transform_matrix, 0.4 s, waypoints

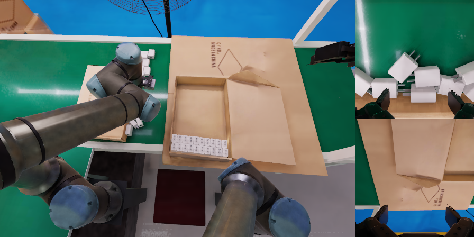R 377 -356 427, 48 2 -87, -1 100 2, 88. L 444 230 58, 0 17 -98, -100 1 0, 88. Camera 70 -6 778, 37 4 -93, 6 -100 -2
right matrix: -0.875 -0.007 0.485 0.377 0.005 1.000 0.024 -0.356 -0.485 0.023 -0.874 0.427; gripper: 0.088
left matrix: -0.012 -1.000 0.004 0.444 -0.985 0.013 0.174 0.230 -0.174 -0.002 -0.985 0.058; gripper: 0.088

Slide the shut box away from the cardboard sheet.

left matrix: -0.014 -1.000 0.005 0.446 -0.984 0.015 0.175 0.262 -0.175 -0.002 -0.985 0.043
